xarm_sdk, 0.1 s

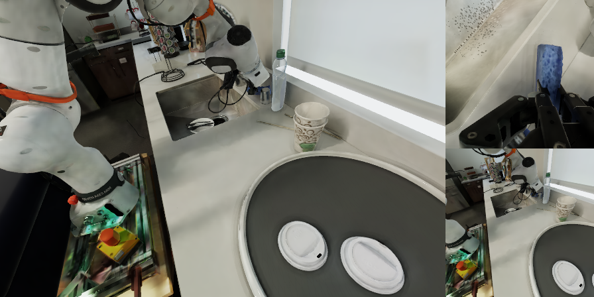R 688 210 46, 42 46 -78, 54 57 62, 11. Camera 276 -495 435, 20 71 -67, 91 -39 -15
arm.set_servo_cartesian([687.9, 209.6, 45.5, 141.6, -0.5, 137.2])
arm.set_gripper_position(107)

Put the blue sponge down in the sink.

arm.set_servo_cartesian([674.3, 212.5, 65.1, 142.7, -0.7, 137.2])
arm.set_gripper_position(0)
